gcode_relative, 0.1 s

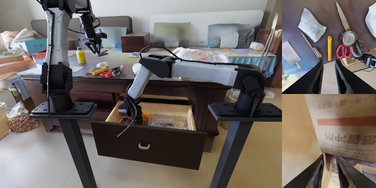R 128 57 237, -40 -11 -91, 91 -20 -38, 33. L 451 330 651, 17 -10 -98, -43 -90 2, 31. Camera -408 1 801, 89 7 -45, 6 -100 -3

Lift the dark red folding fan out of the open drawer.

T1 G91 G1 X0.0 Y0.0 Z0.0 A0.0 B0.0 C0.0 S34.3
T2 G91 G1 X0.0 Y0.0 Z0.0 A0.0 B0.0 C0.0 S30.6
